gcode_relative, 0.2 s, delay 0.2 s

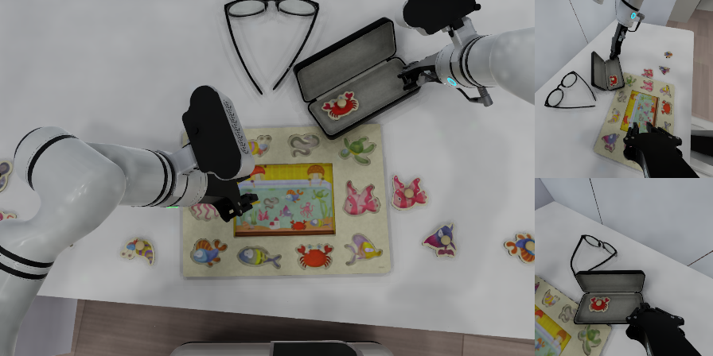R 506 -177 34, 35 20 -91, 50 -87 0, 4. L 315 65 83, 14 -40 -91, -94 -34 0, 26. Camera 151 2 852, 23 4 -97, 1 -100 -4

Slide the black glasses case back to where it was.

T1 G91 G1 X2.0 Y-7.5 Z4.0 A0.0 B0.1 C-0.6 S0.0
T2 G91 G1 X0.0 Y0.0 Z0.0 A0.0 B0.0 C0.0 S24.7
